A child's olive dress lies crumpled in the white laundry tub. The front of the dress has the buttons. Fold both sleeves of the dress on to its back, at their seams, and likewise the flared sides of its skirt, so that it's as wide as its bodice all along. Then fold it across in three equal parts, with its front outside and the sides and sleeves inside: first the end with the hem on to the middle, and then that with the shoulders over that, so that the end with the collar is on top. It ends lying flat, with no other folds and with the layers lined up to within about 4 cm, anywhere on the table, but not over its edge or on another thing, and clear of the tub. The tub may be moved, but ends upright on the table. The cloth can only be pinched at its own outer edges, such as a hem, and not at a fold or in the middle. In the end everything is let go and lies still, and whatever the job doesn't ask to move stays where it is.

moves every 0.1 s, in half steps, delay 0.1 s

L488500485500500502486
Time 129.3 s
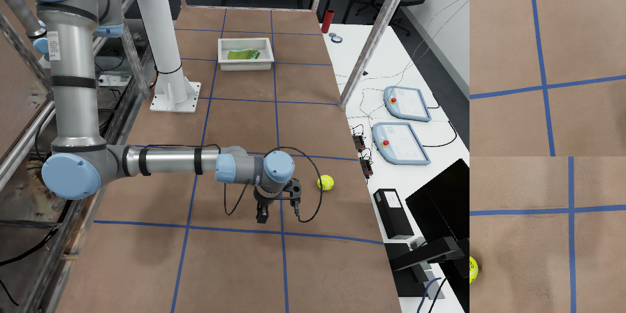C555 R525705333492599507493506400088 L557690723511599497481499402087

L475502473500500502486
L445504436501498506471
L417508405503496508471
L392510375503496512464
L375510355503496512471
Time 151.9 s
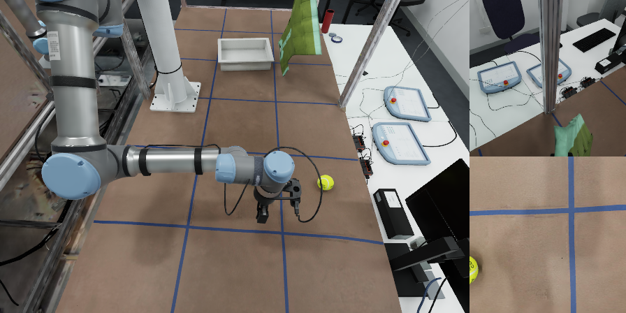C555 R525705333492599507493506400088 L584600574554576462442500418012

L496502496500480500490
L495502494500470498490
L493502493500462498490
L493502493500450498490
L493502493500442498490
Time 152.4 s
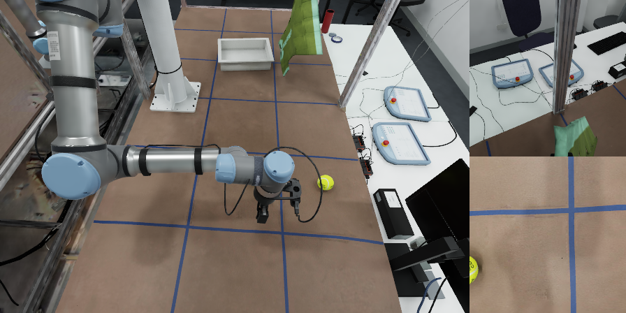C555 R525705333492599507493506400088 L584600574559575471456500410012

L491502493500434500490
L489502495498428498490
L489502495498426498490
L489502495500426498490
L489502495500432498490
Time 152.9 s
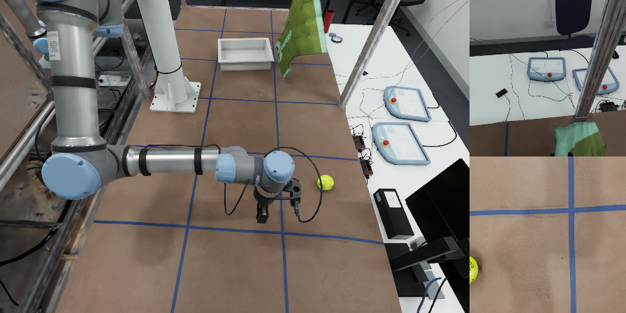C555 R525705333492599507493506400088 L583601574566575494491500400012

L491504495500438500490
L491504495500446500490
L491502495500454500490
L493502495500464500490
L495502494500474500490
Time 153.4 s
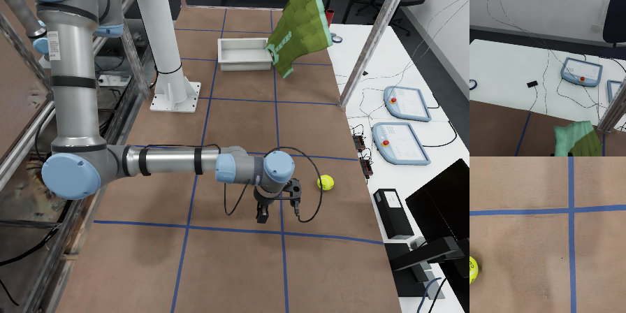C555 R525705333492599507493506400088 L582601574565575514520500402012

L495502494500484500490
L498502496500490500490
L498500496
L498500496
L498500496
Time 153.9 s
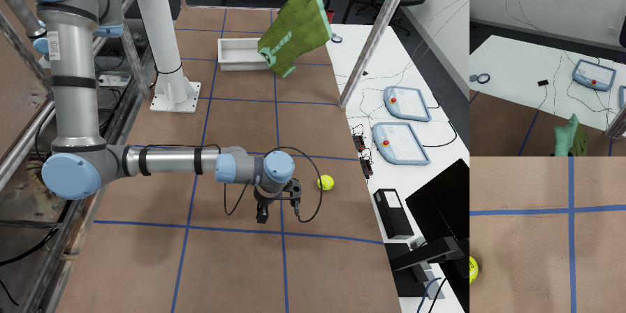C555 R525705333492599507493506400088 L582602574564575519528500404012

hold
hold
hold
hold
hold
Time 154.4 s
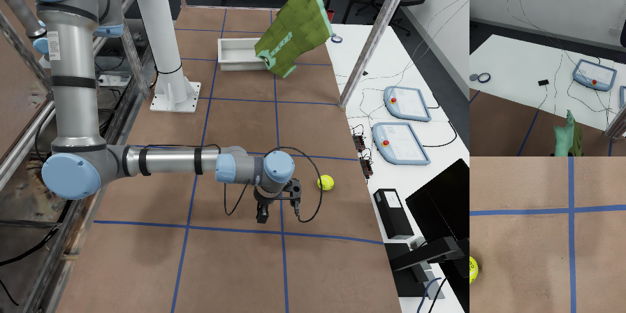C555 R525705333492599507493506400088 L582602573563575519528500404012

hold
hold
hold
hold
hold
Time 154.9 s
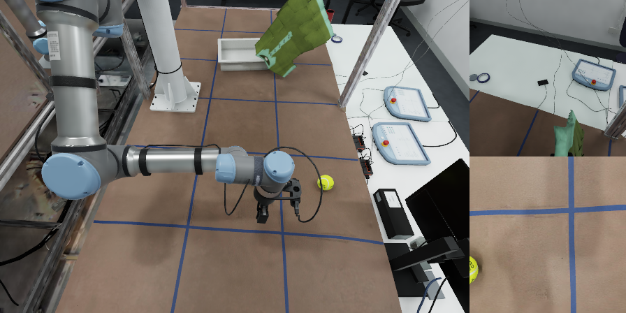C555 R525705333492599507493506400088 L582601573564575518528500404012

hold
hold
hold
hold
hold
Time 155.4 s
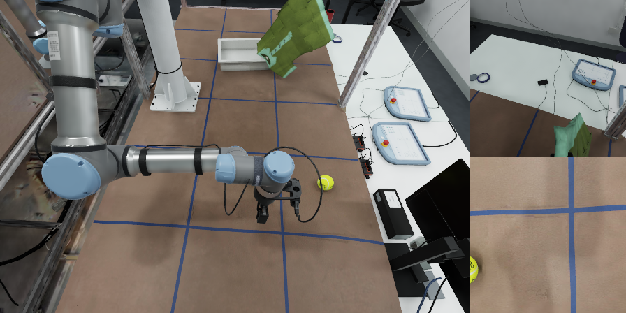C555 R525705333492599507493506400088 L581602573564575518528500404012

hold
hold
hold
hold
hold
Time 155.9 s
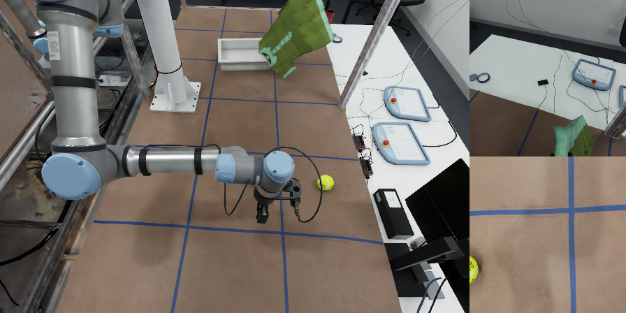C555 R525705333492599507493506400088 L582602573564575518528500404012

hold
hold
hold
hold
hold
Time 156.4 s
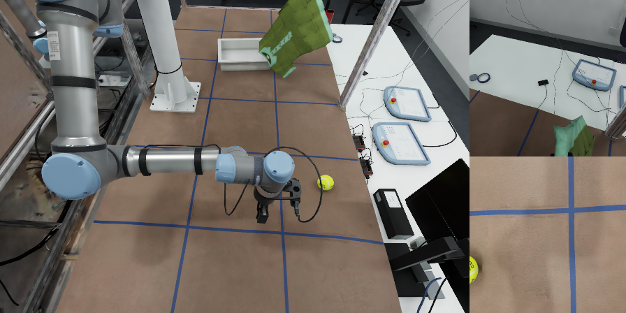C555 R525705333492599507493506400088 L582602573564575519528500404012

hold
hold
hold
hold
hold
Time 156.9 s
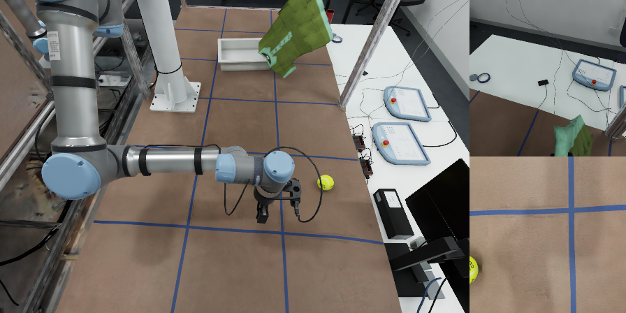C555 R525705333492599507493506400088 L582602573564575519528500404012

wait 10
L498504496
L495510492
L490520483
L483530476500504500490
L474544465
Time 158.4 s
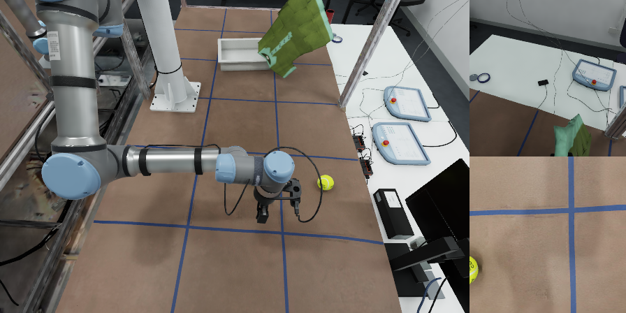C555 R525705333492599507493506400088 L581603572564575518528500404012

L467552455500508500490
L460566444500510500490
L453574435500512500490
L443586424500514500490
L436596415500516500490
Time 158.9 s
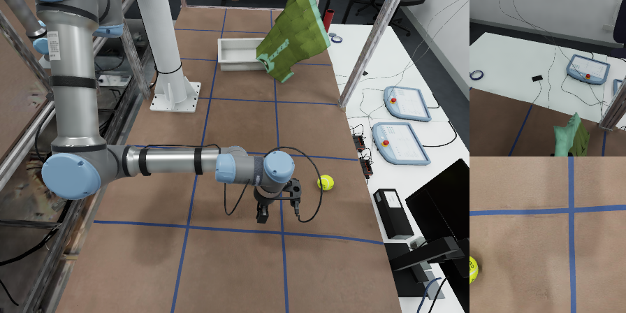C555 R525705333492599507493506400088 L575613563565575515523500403012

L429604405500520500490
L424608398500522500490
L422610394500524500490
L419612390500524500490
L417612390500524500490
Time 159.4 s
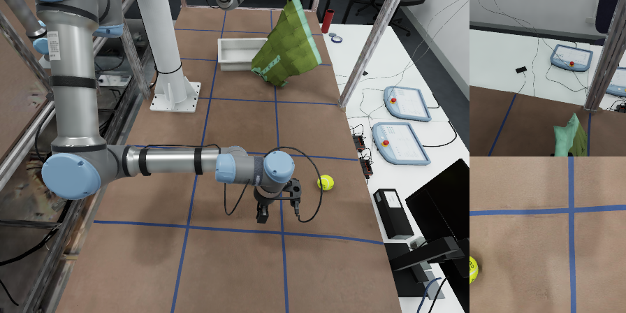C555 R525705333492599507493506400088 L565627550566575509513501401012

L417612388500524500490
L417612388500524500490
L417614390500526500490
L417614390500526502490
L417614390500526502490
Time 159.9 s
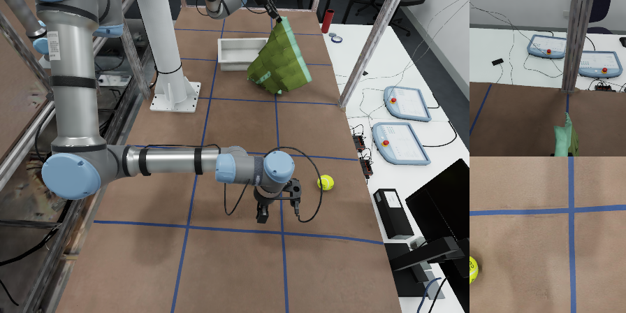C555 R525705333492599507493506400088 L554643533567574500500500400012

L417616390500526502490
L417616390500526502490
L417616390502530502490
L415618391502532504490
L418618392505536506490
